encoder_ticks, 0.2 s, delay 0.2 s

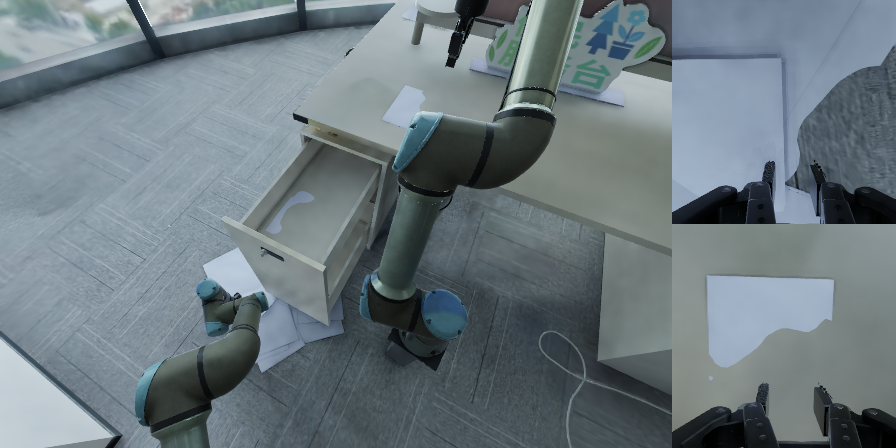R joints 16 -64 32 -58 -90 101, 301 -855 916, 0 0 -100, 10 -99 0, 40. L joints 55 -5 59 -144 -90 -32, 693 -25 50, 0 0 -100, 5 100 0, 30. Camera 114 -1 1365, 30 -43 -85, -83 -56 0
2234,1318,2414,1388,1022,3199,40,2672,1988,2717,405,1019,1689,30

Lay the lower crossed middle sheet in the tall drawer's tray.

2234,1318,2414,1388,1022,3199,40,2671,1994,2711,406,1018,1688,40
